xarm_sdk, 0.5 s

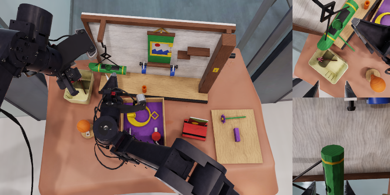R 451 92 148, 100 -8 -1, -1 6 -100, 32. L 433 181 248, 31 -23 -92, -86 -48 -17, 27. Camera 126 -3 813, 37 0 -93, -3 -100 -1
right.set_servo_cartesian([450.8, 92.1, 148.3, -90.6, 3.2, -94.7])
right.set_gripper_position(328)
left.set_servo_cartesian([432.7, 181.2, 247.9, -169.5, -20.2, -64.6])
left.set_gripper_position(274)

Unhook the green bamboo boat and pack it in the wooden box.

right.set_servo_cartesian([471.6, 89.7, 147.4, -90.6, 3.0, -94.5])
right.set_gripper_position(338)
left.set_servo_cartesian([432.8, 181.2, 248.0, -169.4, -20.2, -64.7])
left.set_gripper_position(282)
